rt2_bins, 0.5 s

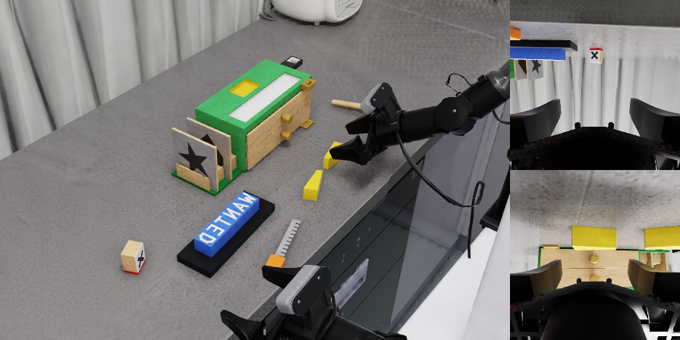R 313 -144 59, 84 20 -50, -23 97 1, 85. L 184 303 105, 99 2 -14, -2 100 -3, 89. Camera -188 752 806, 49 -60 -63, -78 -63 0

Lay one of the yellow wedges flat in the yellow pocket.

0 134 130 120 129 127 126 10 128 128 128 128 128 128 0
